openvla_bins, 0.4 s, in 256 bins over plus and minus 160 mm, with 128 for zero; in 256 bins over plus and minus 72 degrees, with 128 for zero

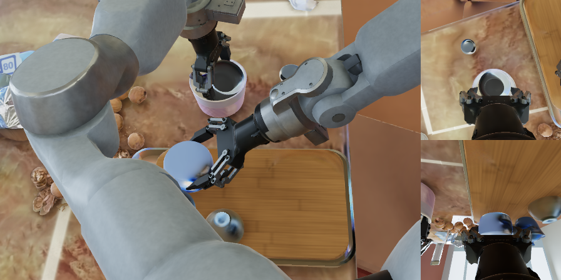R -39 48 915, -74 42 53, 5 82 -57, 86. L 22 -113 1037, 24 49 84, -33 85 -41, 88. Camera 853, -11 -56 -82

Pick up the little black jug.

129 130 132 128 128 128 111 128 128 128 128 129 128 95
